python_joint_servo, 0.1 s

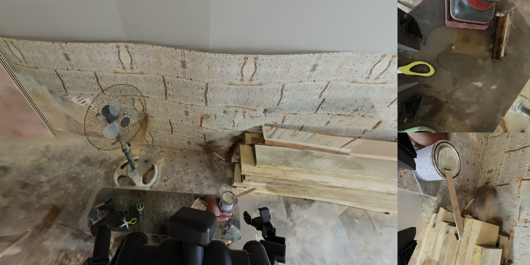R joints 30 -9 -23 -130 -2 39 34, 375 -344 217, 79 20 -58, 25 -97 2, 82. L joints 11 37 19 -82 70 48 33, 328 575 58, 32 28 -90, 66 -75 0, 49. Camera -101 -29 1443, 68 4 -73, 6 -100 0
right.servo_j([0.520, -0.164, -0.410, -2.265, -0.026, 0.684, 0.595])
right.gripper.move(0.082)
left.servo_j([0.184, 0.648, 0.327, -1.436, 1.230, 0.831, 0.570])
left.gripper.move(0.049)

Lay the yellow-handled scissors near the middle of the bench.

left.servo_j([0.173, 0.641, 0.310, -1.417, 1.215, 0.816, 0.558])
left.gripper.move(0.048)
